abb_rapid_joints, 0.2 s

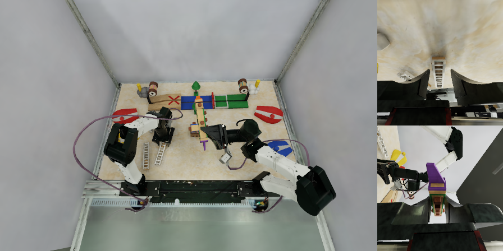R joints 33 61 29 38 -64 -102, 191 -22 307, -13 99 7, -28 -10 96, 31. L joints -22 100 61 -47 0 -12, 253 198 24, 5 -3 -100, -18 -98 2, 58. Camera -156 12 972, 49 4 -87, 1 -100 -4
T_ROB_R: MoveAbsJ [33.1,60.9,29.0,38.5,-64.1,-102.3], vmax, fine, tool0;
T_ROB_R: g_MoveTo 31.4;
T_ROB_L: MoveAbsJ [-22.4,100.5,60.8,-47.4,0.3,-11.6], vmax, fine, tool0;
T_ROB_L: g_MoveTo 57.6;

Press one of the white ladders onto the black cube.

T_ROB_R: g_MoveTo 0.0;
T_ROB_L: MoveAbsJ [-22.4,101.7,60.4,-48.7,-0.1,-10.9], vmax, fine, tool0;
T_ROB_L: g_MoveTo 57.0;
